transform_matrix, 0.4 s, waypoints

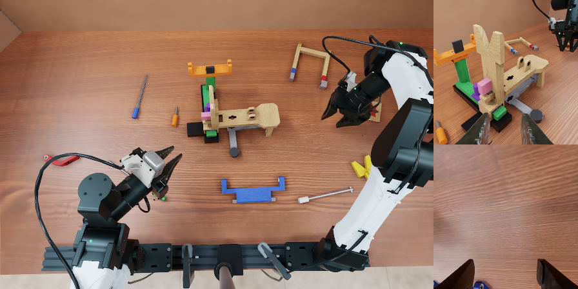R 369 -310 66, -19 31 -93, -39 -89 -22, 49. L 232 127 199, 71 -68 -20, -69 -72 -2, 25. Camera 62 30 787, 31 0 -95, -1 -100 0
right matrix: 0.902 -0.390 -0.188 0.369 -0.321 -0.894 0.313 -0.310 -0.290 -0.221 -0.931 0.066; gripper: 0.049
left matrix: 0.126 -0.694 0.709 0.232 -0.153 -0.719 -0.678 0.127 0.980 -0.023 -0.196 0.199; gripper: 0.025

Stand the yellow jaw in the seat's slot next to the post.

right matrix: 0.929 0.083 -0.361 0.301 0.085 -0.996 -0.009 -0.370 -0.361 -0.022 -0.932 0.060; gripper: 0.050
left matrix: 0.127 -0.694 0.709 0.232 -0.153 -0.720 -0.677 0.127 0.980 -0.022 -0.198 0.198; gripper: 0.026
